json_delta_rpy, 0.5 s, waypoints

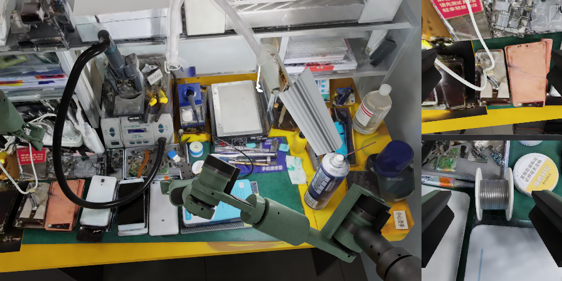R 426 61 54, 54 20 -82, 32 -95 -2, 58. L 415 453 177, 2 0 -100, 4 -100 0, 75. Camera 12 -50 941, 52 6 -85, 11 -99 0

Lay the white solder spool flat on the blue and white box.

{"right": {"position": {"x": 4.5, "y": 1.3, "z": -8.3}, "rotation": {"roll": -0.3, "pitch": -0.2, "yaw": -0.1}, "grip": 0.49}, "left": {"position": {"x": -0.2, "y": 0.3, "z": 0.0}, "rotation": {"roll": 0.1, "pitch": 0.0, "yaw": 0.0}}}
